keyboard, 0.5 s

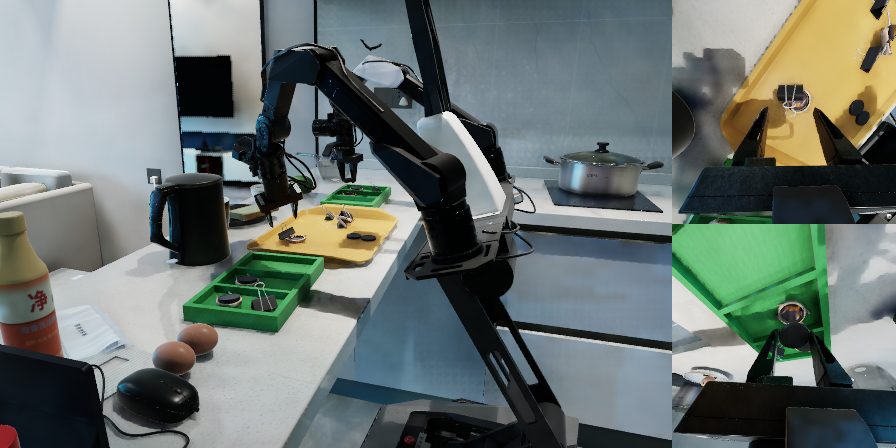R 42 309 1600, 10 99 11, -74 0 67, 38. L -128 323 1144, 7 88 46, 90 -25 35, 55. Camera 389, 0 28 96, 100 0 0

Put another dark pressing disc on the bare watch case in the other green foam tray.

R> d2 f24 w1 k6 j5 x11 L> d4 f26 w14 j1
